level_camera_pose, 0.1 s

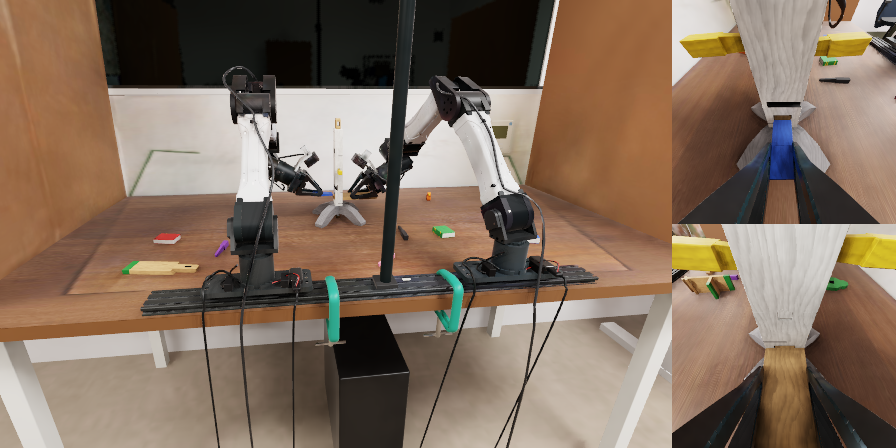R 52 299 1046, -86 51 -10, -13 -1 99, 44. L -53 289 1033, 86 50 11, 13 0 -99, 21. Camera 378, 0 36 93, 100 0 0
R513575512414551490487499599044 L487572508586550511513500401021

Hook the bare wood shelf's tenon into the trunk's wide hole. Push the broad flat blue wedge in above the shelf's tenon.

R513575511414551490487499599032 L488572509586550510512500401017
